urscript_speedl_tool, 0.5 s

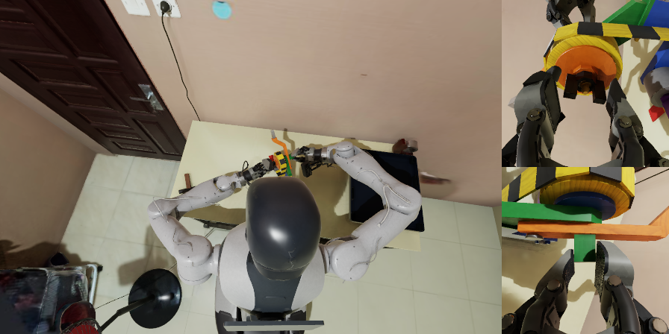R 203 1071 448, -87 47 15, -29 -73 62, 20. L 91 1080 399, 91 -3 41, 10 98 -14, 44. Camera 1227, -1 94 34, 100 1 0

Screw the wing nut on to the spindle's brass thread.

speedl(in_tool([0.000, 0.000, 0.000, 0.00, 0.00, 0.00]), a=5) # right
rq_move(255) # right
speedl(in_tool([0.000, 0.003, 0.001, 0.00, 0.00, 0.66]), a=5) # left
rq_move(255) # left
